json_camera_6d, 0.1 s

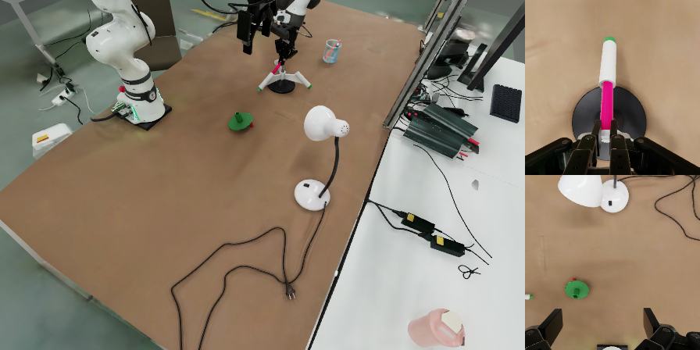R -15 -331 694, -7 54 84, -48 72 -50, 88. L 93 -551 1335, -23 68 69, -66 -63 40, 13. Camera 882, 7 -59 -81
{"right": {"position": [-0.015, -0.331, 0.694], "rotation": [0.876, 0.436, -0.206, -0.477, 0.722, -0.502], "gripper": 0.088}, "left": {"position": [0.093, -0.551, 1.335], "rotation": [-0.711, 0.369, -0.599, -0.665, -0.630, 0.402], "gripper": 0.013}}

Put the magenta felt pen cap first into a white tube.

{"right": {"position": [-0.015, -0.331, 0.694], "rotation": [0.876, 0.436, -0.206, -0.477, 0.722, -0.502], "gripper": 0.088}, "left": {"position": [0.077, -0.527, 1.339], "rotation": [-0.710, 0.370, -0.600, -0.667, -0.627, 0.402], "gripper": 0.000}}
